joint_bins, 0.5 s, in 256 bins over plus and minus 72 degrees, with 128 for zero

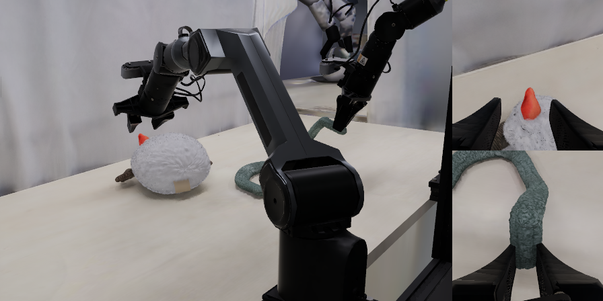R joints 16 71 -32 -4 33 7, 248 -242 133, 38 7 -92, 20 -98 1, 19. L joints -30 144 -127 9 32 -13, 598 13 127, 68 -25 -69, -34 -94 -1, 49. Camera -272 784 370, 61 -75 -26, -77 -63 0

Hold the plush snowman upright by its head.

128 128 128 128 128 128 0 128 138 114 127 133 129 122
